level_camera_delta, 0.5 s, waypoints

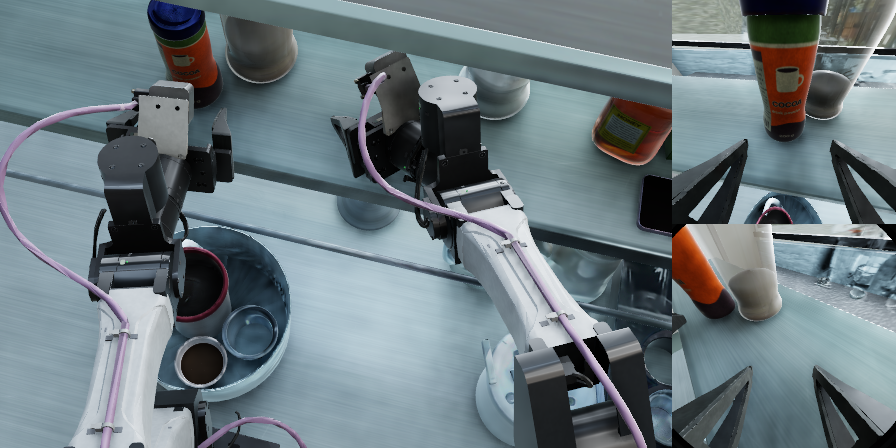R 31 852 520, -53 46 72, 83 9 55, 62. L -176 833 505, 11 29 95, 99 1 -11, 84. Camera 881, 0 92 40, 100 0 0

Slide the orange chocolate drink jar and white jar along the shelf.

R459480530519487506499 L497486506518500497499
